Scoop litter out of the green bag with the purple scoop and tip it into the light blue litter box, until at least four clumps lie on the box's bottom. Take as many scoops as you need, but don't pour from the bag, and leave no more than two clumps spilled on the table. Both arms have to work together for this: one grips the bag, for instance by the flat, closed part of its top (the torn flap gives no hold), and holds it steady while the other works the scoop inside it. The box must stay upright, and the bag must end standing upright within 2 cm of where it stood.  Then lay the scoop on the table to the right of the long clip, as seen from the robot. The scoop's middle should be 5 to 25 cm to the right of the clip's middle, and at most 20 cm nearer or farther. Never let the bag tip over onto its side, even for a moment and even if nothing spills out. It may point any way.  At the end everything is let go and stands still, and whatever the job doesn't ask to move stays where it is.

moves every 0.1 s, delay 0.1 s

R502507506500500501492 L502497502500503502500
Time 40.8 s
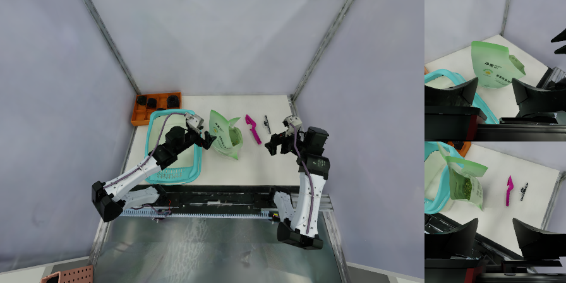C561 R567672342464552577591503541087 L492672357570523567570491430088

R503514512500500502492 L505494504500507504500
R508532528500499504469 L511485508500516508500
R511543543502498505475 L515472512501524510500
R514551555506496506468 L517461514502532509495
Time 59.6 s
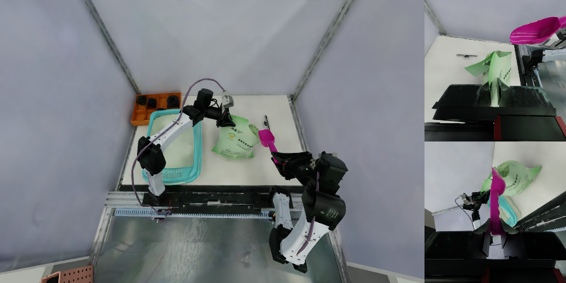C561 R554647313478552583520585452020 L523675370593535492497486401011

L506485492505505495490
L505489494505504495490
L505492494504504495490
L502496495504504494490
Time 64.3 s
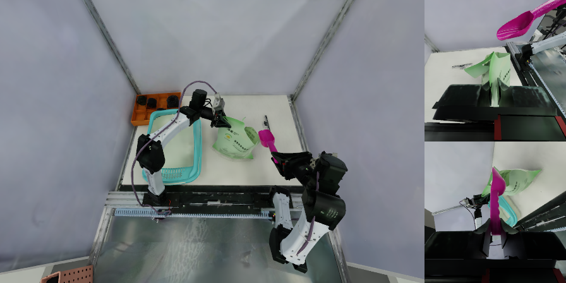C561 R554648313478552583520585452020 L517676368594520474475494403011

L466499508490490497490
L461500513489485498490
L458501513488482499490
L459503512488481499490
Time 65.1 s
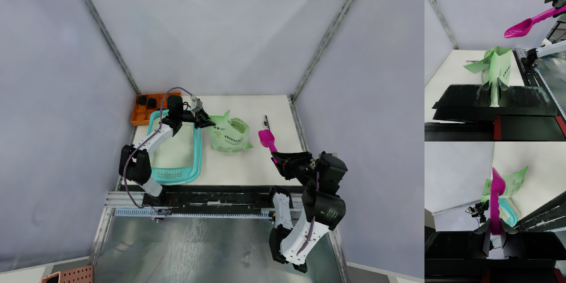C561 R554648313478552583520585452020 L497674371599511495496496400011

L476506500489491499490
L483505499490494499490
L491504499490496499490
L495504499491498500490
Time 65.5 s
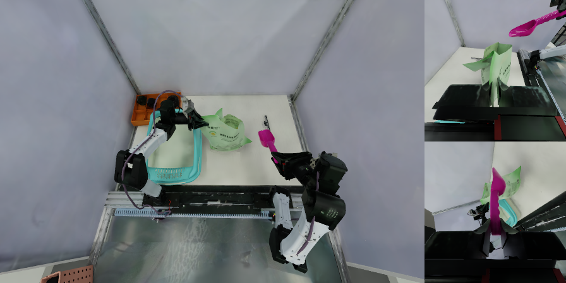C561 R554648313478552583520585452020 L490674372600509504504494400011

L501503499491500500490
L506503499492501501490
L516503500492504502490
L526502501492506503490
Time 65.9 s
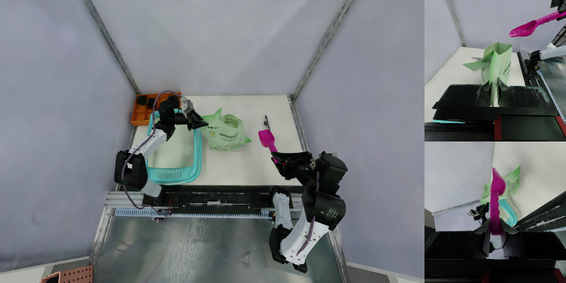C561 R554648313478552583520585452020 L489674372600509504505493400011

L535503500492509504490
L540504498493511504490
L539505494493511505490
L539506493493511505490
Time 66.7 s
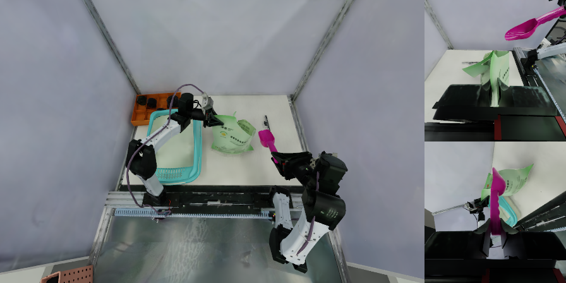C561 R554648313478552583520585452020 L510674372598515488489493401011

L526506490492504505490
L523505491493502504490
L516503493492501504490
L513502495493501503490
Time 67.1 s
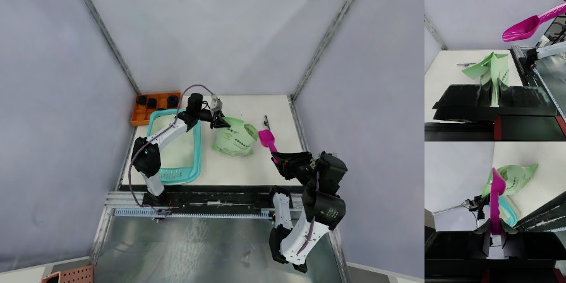C561 R554648313478552583520585452020 L517676369597518485486494401011

L511502496492501503490
L509502496493501502490
L508502496493501502490
L508502496493501502490
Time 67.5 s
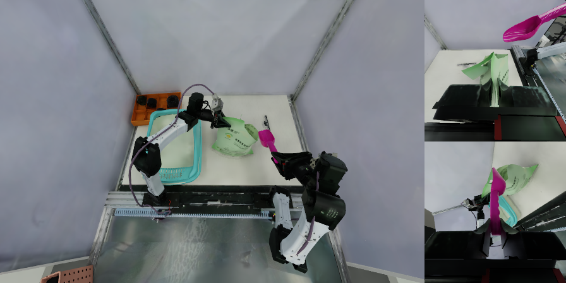C561 R554648313478552583520585452020 L518676369597519485486493401011

L508502496493501502490
L508502496493501502490
L507502496493501502490
L506503495494501502490
L504503494495501501490
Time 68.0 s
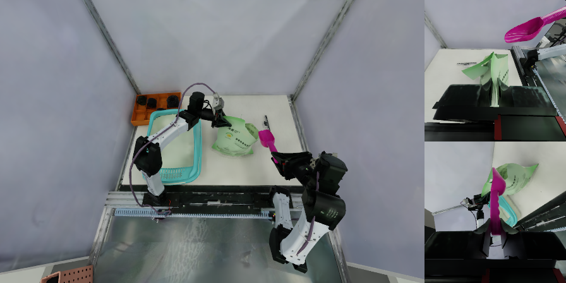C561 R554648313478552583520585452020 L519676370597519486487491401011

L502503494496502501490
L502503493496502501490
L502503493497502501490
L502503494497502501490
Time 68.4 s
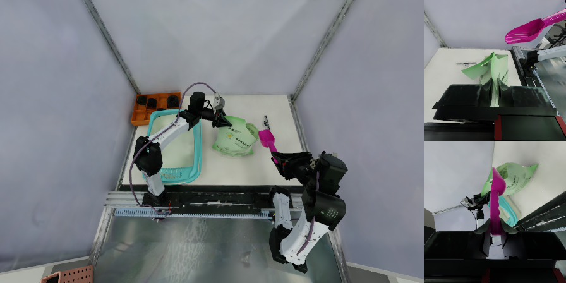C561 R554648313478552583520585452020 L519676370597520486488489401011

L501503495
L500504496
L500504496
L500504496
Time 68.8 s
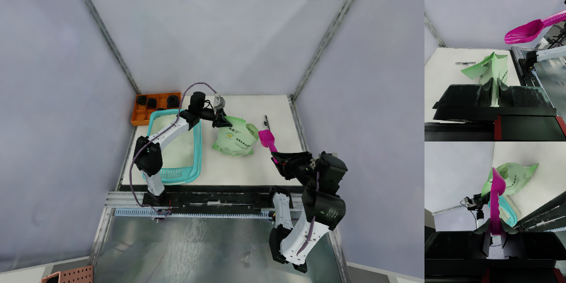C561 R554648313478552583520585452020 L519675370597520485487488401011

L500504496
L500504497
L500504497
L500504497
L500504497
L500504497
L500504497
R500500502499500501490 L500504497
R500500504498500503490 L500504497
R501500512493500507490 L500504497
R502500519489500510490 L500504497
R503501530484501515490 L500503497
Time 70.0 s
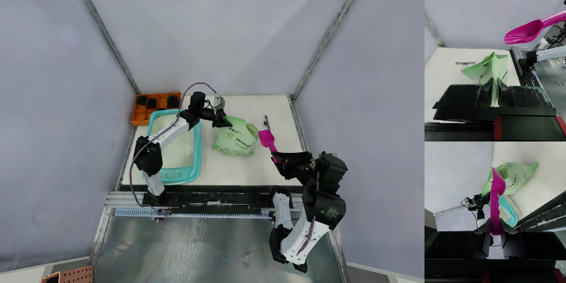C561 R554647314477553582518585450020 L519675370597520485487488402011

R503500536481501518490 L500503497
R501500537480502519490 L500504497
R499498536481502519490 L500503497
R497501533481502518490 L500503497
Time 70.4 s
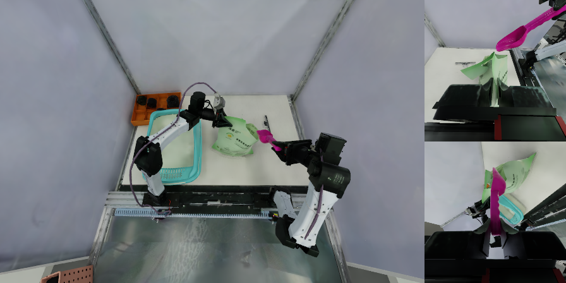C561 R557649327470564571503575434020 L519675370597520485487488402011

R496501532482502517490 L500504497
R495504530483500515490 L500503497
R493505529485497514490 L500503497
R492509525487494511490 L500504497
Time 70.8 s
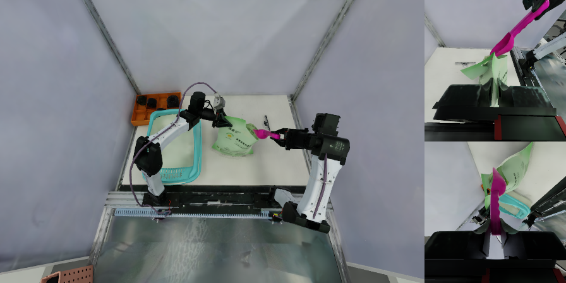C561 R558651340461571559491561421020 L519675370597520485487488402011

R492516522486491508490 L500503497
R490524518485487505490 L500503497
R488528513485483503490 L500503497
R486534505486478499490 L500503497
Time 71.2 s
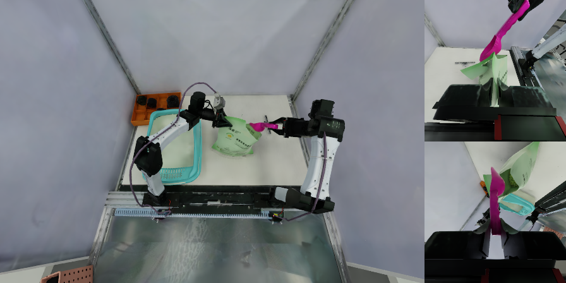C561 R559654353453571552492555417021 L519676370597520485487487402011

R485535495488474496490 L501503498
R485540486489469492490 L501503498
R486544479490465489490 L501502498
R486548471489462487490 L501502499
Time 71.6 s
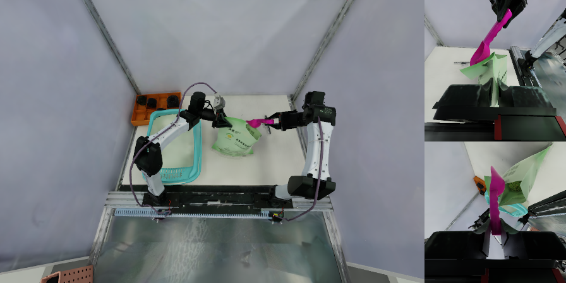C561 R558660362448573545512558420021 L519676369597520484487486402011

R487548466489461487490 L501502501
R489547460486464486490 L501502502
R491548457483466486490 L501501502
R493551457477471487490 L501501502
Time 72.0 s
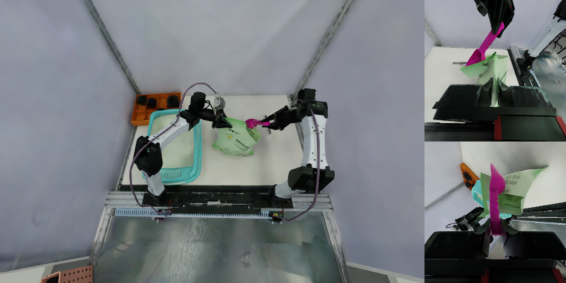C561 R556667363446576536543562434021 L519676368596520483485487402011

R496546457473475490490 L501501503
R497526462481483495490 L501502503
R492514465486488499490 L501501503
R488511467488490501490 L501501503
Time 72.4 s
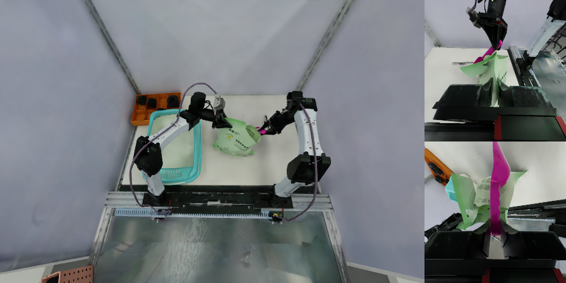C561 R556680361451585516561547436020 L519676368596520482485487402011

R486514468488490503490 L501501503
R484513470489487505490 L501502503
R483511471490485507490 L501501503
R484508470487491509490 L501502504
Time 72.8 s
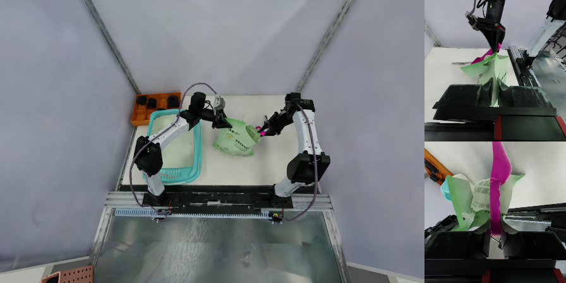C561 R556684361451586516564547440020 L519676368596520482484487402011

R484507470483497511490 L501502504
R484505469477507514490 L501501503
R484503469473515517490 L501501504
R483501469471518518490 L501501504
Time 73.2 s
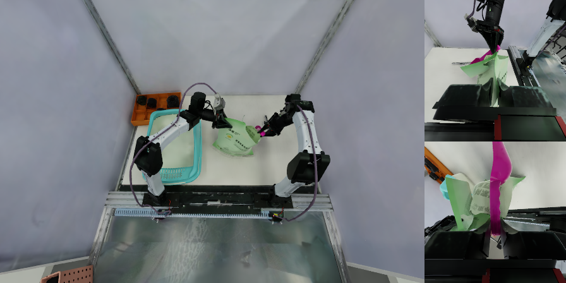C561 R557686362449585516562549439020 L519676368596520482484487402011

R482498469472518518490 L501501504
R479494470478511515490 L501501504
R479494471482504513490 L501502504
R478494472490489508490 L501501504
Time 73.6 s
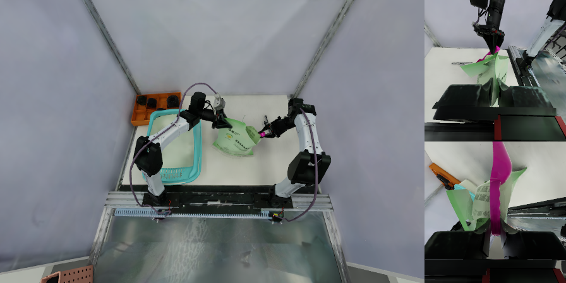C561 R558687361445582516546546424020 L519676368596520482484486402011

R477494473496477505490 L501502504
R476494472505460500490 L501501504
R475494472513445495490 L501501504
R475494470515441494490 L501501504
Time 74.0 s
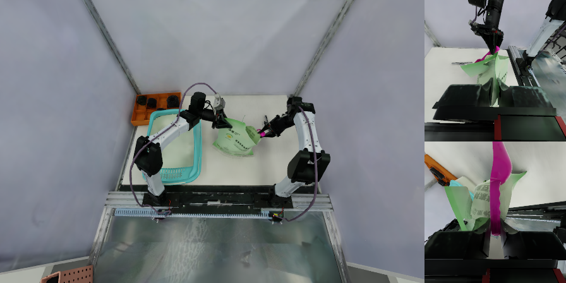C561 R557687362447584514559549436020 L519676368596520482484486402011

R476496467514442494490 L501501504
R478498464504457499490 L501501504
R479499463495470503490 L501501504
R480500463483490509490 L501501504
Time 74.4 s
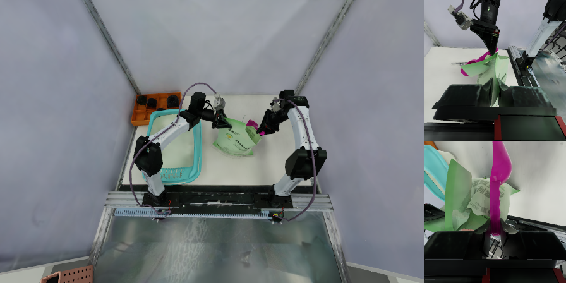C561 R556687364455588514586547481020 L519676368596520482484486402011

R480500464474505514490 L501501504
R480500464463524520490 L501501504
R481501465455539525490 L501501504
R480500466453543527490 L501501504
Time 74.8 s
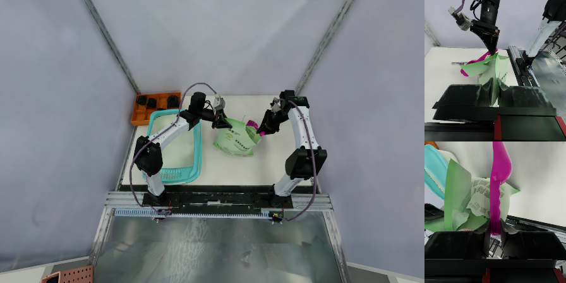C561 R557688363452587513582549472020 L519676368596520482484486402011

R478495469455542526490 L501501504
R476494470464527520490 L501501504
R473493471471514517490 L501501504
R471492471484494512490 L501501504
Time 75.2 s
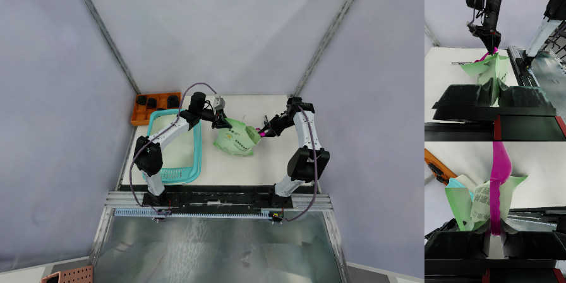C561 R558689363444581515555550433020 L519676368596520481484486402011

R469491471493480509490 L501501504
R468491470503462504490 L501501504
R467491469512447499490 L502501504
R469492467508454500490 L501501504
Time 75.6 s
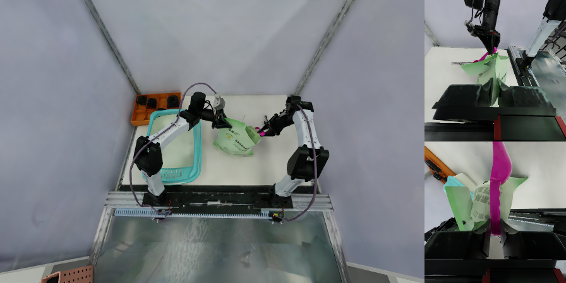C561 R557689364445583513564552443020 L519676368596520482484486402011

R473494466499468503490 L502501504
R475495465490482507490 L502501503
R476496465486488508490 L502501504
R476496465484490509490 L502501503
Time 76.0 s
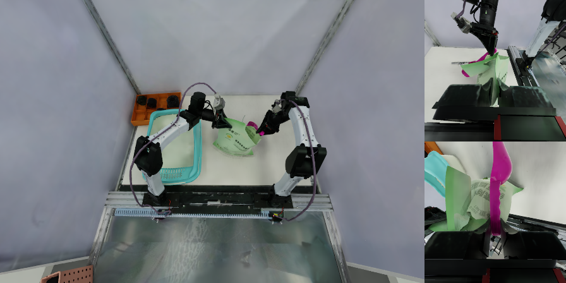C561 R556689364449585512580552470020 L519676368596520482484486402011

R476496465484491509490 L502501503
R476496465483492509490 L502501504
R476496465483492509490 L502501504
R476496465483492509490 L502501503
